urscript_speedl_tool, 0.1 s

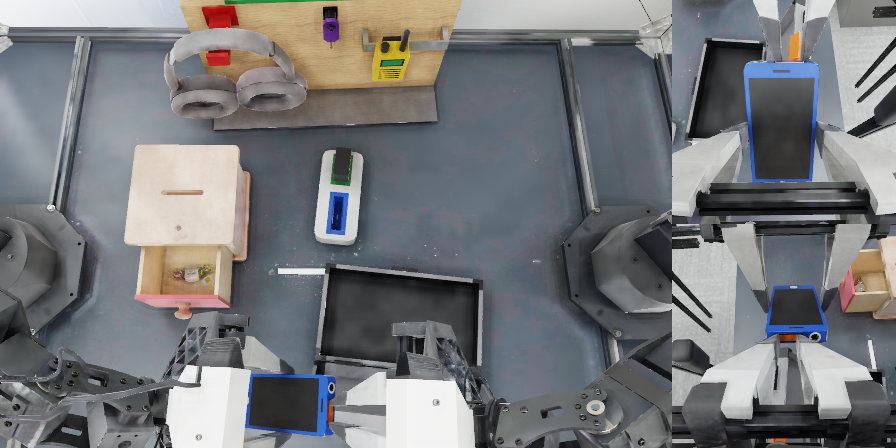R 9 480 -26, -78 63 2, 3 0 100, 13. L -51 517 -17, 74 68 -3, -4 0 -100, 52. Camera 792, 1 96 30, 100 -1 0

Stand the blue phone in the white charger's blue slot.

speedl(in_tool([0.001, 0.009, -0.001, -0.03, -0.01, 0.02]), a=5) # right
rq_move(150) # right
speedl(in_tool([0.011, -0.007, 0.001, 0.02, 0.03, -0.02]), a=5) # left
rq_move(106) # left
